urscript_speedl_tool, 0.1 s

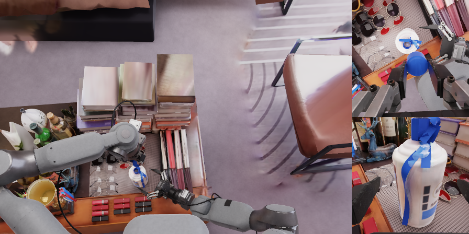R -136 1366 331, -85 21 49, 50 0 87, 100. L -148 1157 342, 0 100 0, 94 0 -34, 28. Camera 1480, 1 91 42, 100 -1 0

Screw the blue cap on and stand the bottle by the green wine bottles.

speedl(in_tool([0.001, 0.009, 0.044, -0.02, 0.01, 0.02]), a=5) # right
rq_move(0) # right
speedl(in_tool([0.000, 0.000, 0.000, 0.00, 0.00, 0.00]), a=5) # left
rq_move(255) # left
